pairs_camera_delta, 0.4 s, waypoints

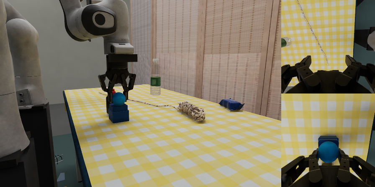R -82 16 686, 0 98 19, -91 8 -40, 44. L -222 -283 991, 4 98 22, -93 12 -35, 85. Camera 227, -1 -98 -19

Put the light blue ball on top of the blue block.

R: position x=+1 y=-15 z=-3 rotation rx=+0.0 ry=+0.0 rz=+0.0 grip=+41
